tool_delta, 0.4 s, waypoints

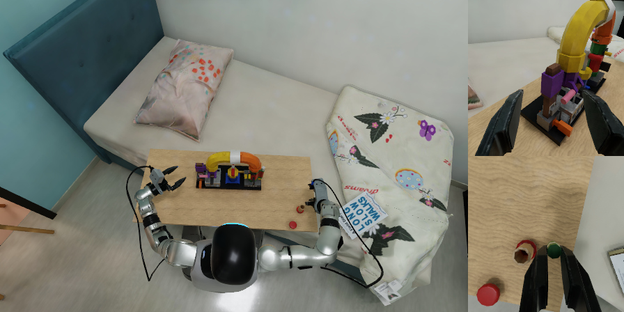R 363 1055 361, -8 87 49, 99 0 16, 13. L -208 962 447, 78 0 62, 62 0 -78, 61. Camera 1226, 2 87 48, 100 -2 0

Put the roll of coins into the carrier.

R493475497496502507487 L500500500500500500499
